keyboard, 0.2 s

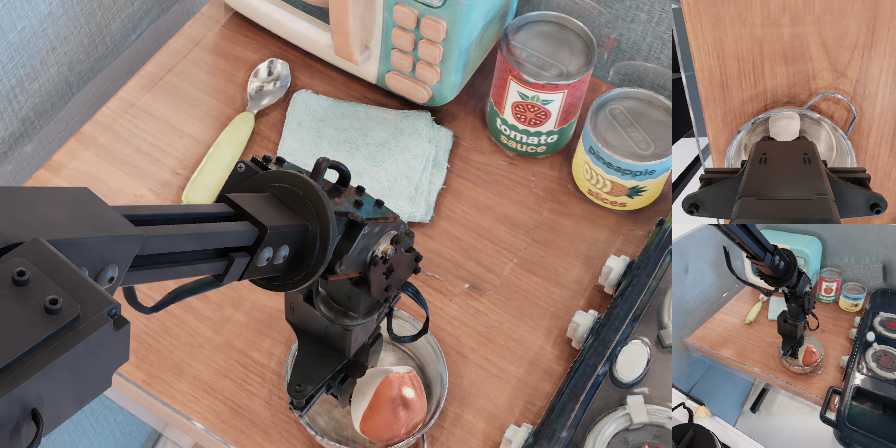R 5 584 267, -3 100 -2, 60 3 80, 14. Camera 610, 0 84 54, 100 0 0

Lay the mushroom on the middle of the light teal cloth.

> a4 r26 s1 k1 q1 x7
